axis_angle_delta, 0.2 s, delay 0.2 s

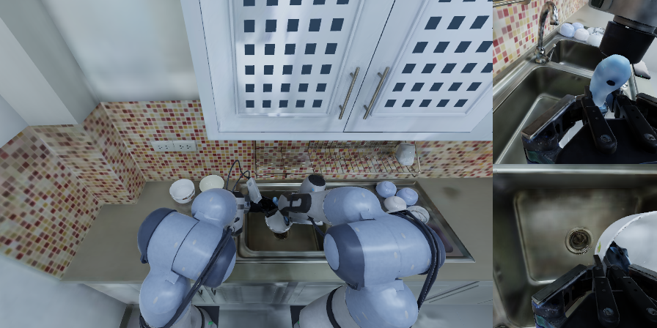R 434 -205 98, 5 14 -99, 1 99 14, 6. L 453 -129 192, 15 -91 -38, -95 -23 19, 25. Camera -103 11 1077, 69 1 -72, 0 -100 -2

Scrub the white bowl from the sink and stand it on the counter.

right position: 0.2 0.3 0.2; rotation: 0.32 -0.74 0.59 0.1; gripper: 0.0
left position: -4.3 4.0 -0.6; rotation: 0.49 0.86 0.17 1.2; gripper: 0.0
